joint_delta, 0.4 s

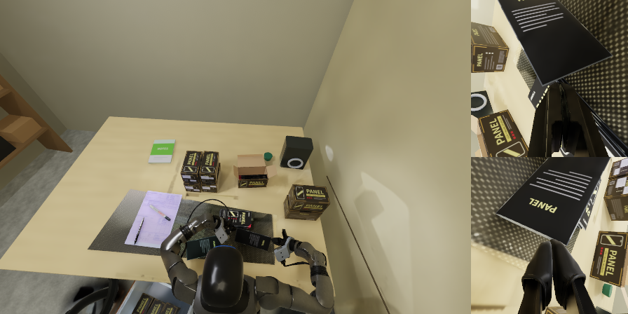R joints 21 -80 -20 -2 0 -53 40, 212 -209 82, 37 66 -65, 62 35 70, 0. L joints -63 49 -51 -1 5 -23 -53, 261 -23 83, 1 -76 -65, -38 60 -71, 0. Camera -72 -17 1042, 64 0 -77, 2 -100 2

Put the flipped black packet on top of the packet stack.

R446617425444300417439500 L513513535506643328598500
